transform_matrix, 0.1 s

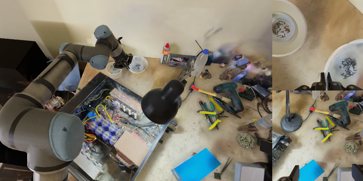R 373 -406 438, 48 1 -88, 2 -100 0, 88. L 844 90 132, 17 -31 -94, 47 -81 35, 6. Camera 227 -43 865, 52 7 -85, 13 -99 0
right matrix: 0.877 0.018 0.481 0.373 0.016 -1.000 0.008 -0.406 0.481 0.001 -0.877 0.438; gripper: 0.088
left matrix: 0.865 0.471 0.172 0.844 0.501 -0.808 -0.309 0.090 -0.007 0.354 -0.935 0.132; gripper: 0.006

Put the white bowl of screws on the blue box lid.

left matrix: 0.866 0.469 0.176 0.818 0.501 -0.808 -0.310 0.093 -0.003 0.357 -0.934 0.230; gripper: 0.000
